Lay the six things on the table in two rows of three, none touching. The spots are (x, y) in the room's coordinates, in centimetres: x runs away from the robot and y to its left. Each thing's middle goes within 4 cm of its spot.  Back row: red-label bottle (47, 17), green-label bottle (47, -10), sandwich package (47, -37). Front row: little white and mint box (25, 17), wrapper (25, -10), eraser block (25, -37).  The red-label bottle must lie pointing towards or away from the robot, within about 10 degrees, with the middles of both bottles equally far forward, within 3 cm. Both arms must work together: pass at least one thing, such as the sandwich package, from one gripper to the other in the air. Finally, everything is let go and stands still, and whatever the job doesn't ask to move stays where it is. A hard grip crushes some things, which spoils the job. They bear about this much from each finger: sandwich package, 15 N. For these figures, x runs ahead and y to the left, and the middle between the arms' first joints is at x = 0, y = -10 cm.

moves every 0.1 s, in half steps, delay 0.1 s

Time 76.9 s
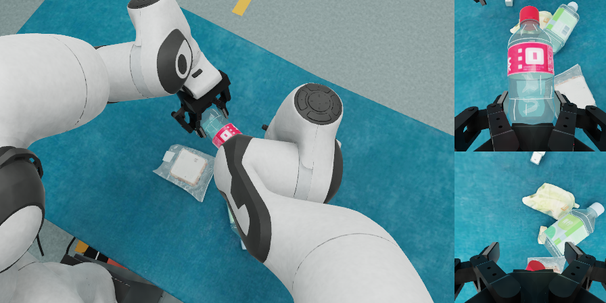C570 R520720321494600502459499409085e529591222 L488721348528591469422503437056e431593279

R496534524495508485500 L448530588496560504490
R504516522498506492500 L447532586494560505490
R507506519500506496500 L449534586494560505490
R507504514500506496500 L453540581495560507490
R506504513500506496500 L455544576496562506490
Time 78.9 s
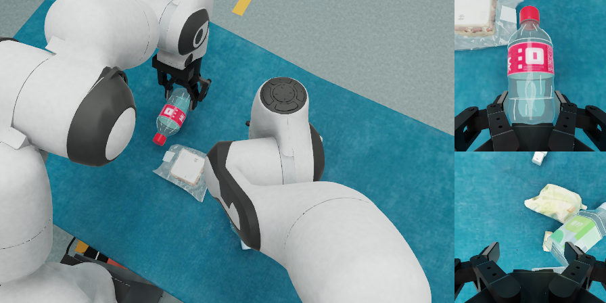C570 R519725324500600500456500410085e530593230 L467747372483590460409502542056e444614309

L504524522
L504520522
L504520522
L503522521502504504530
L503522521502504504530
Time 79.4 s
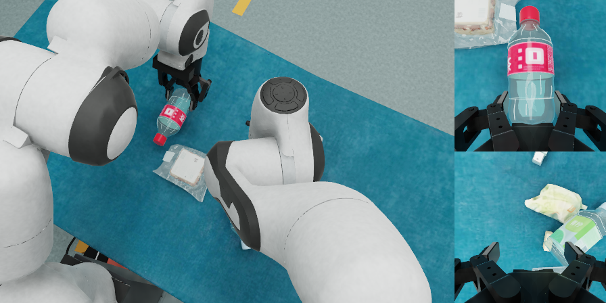C570 R519725324500600500456500410085e530593230 L467747372483590461409501542057e444616310

L504522518502502504528
L504518513501500502520
L504500512501498502511
L504484512
R487488500 L504448513506490499500
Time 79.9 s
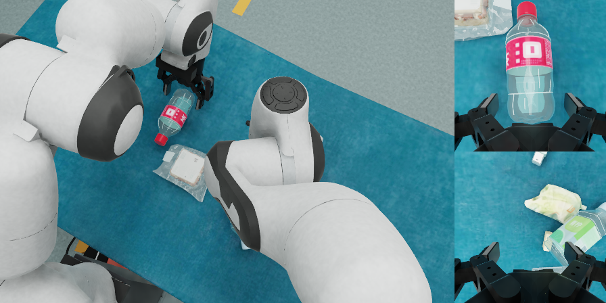C570 R519725324500600500456500410085e530593229 L468750375482591462410500544085e445617311

R476474501 L502420513512484496500
R469466504 L501406506513480496500
R444464510 L483396493520470495500
R424468513 L467396478525464492500
R405478516 L443408461529458490500
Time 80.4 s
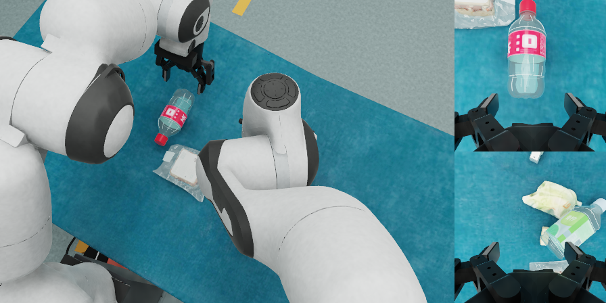C570 R514720324501600500457501410085e528592227 L468739382486594470406498534085e441612307

R397486517 L426420450530456488500
R395494518 L414436440527458487500
R395502523 L409448433526460485500
R399510525 L411456432524462486500
R400526527 L411466432522464485500
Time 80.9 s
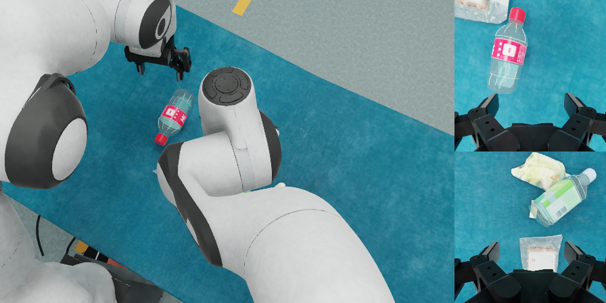C570 R495716325501600501457501410085e525592228 L453729381495599486401497514085e432600295

R401538529 L412472434522466485500
R403546530 L415476437520468486500
R418562529 L418480438520468486500
R434570528 L429484442518470487500
R450572529 L441486444518472487500
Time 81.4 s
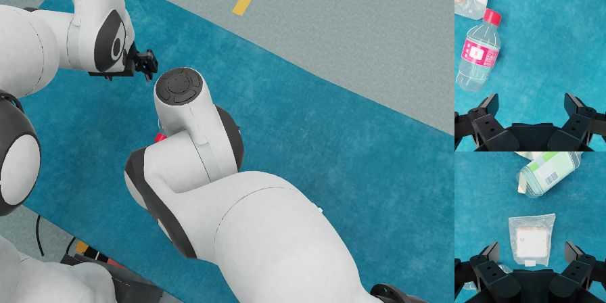C570 R481722325502600499457500410085e523596235 L435727377501600499400501498085e424594285

R459566529 L454488447514476488500
R465558528 L466488450513480489500
R471542528 L482490455508484489500
R478536527 L486490458506484490500
R481532525 L489492461506486490500
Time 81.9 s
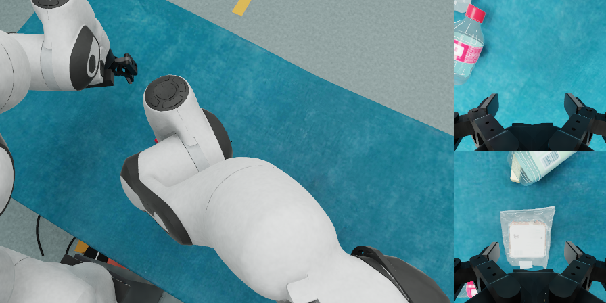C570 R477731326502600498457499410085e521599242 L428726375503600506401503490085e420592279

R486532525 L489494463506486490500
R486534522 L488494461505486491500
R486534522 L486494462505488491500
R486534522 L486494462505488491500
R486530522 L491494464505488491500
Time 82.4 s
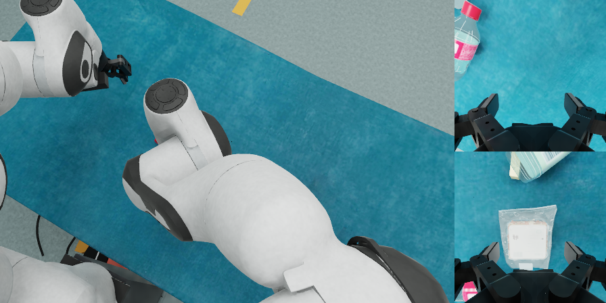C570 R476734326502600498457499410085e521601245 L424725374503600509401505486085e419591277

R486524522 L497494463503490492500
R486520522 L503496465503492492500
R486516522 L506496466503494492500
R486514522 L506496468501494493500
R489514519 L506496466501494493500
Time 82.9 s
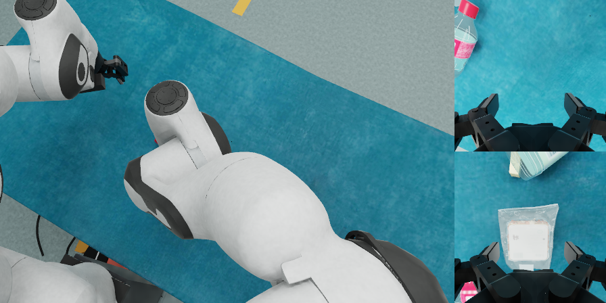C570 R476735328501600499456500410085e521602246 L423725373504599510401506484085e418591276

R493510512 L505496469501494493500
R496506506 L504496476
L504498485
L504500496
R501496497 L504502503
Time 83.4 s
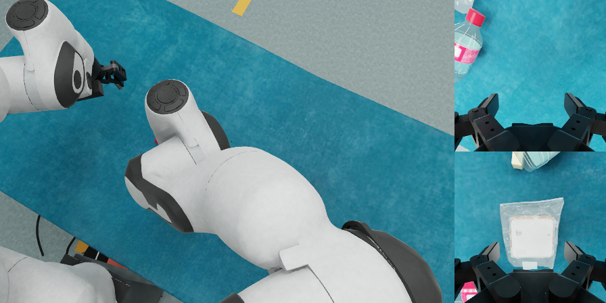C570 R475737329500600500456500410085e520603249 L424724369507599511402509481085e417590272

R501496497 L501504506
R503496496 L499504507
R503496496 L498504505
R503496496 L496504506
R503496496 L498504505
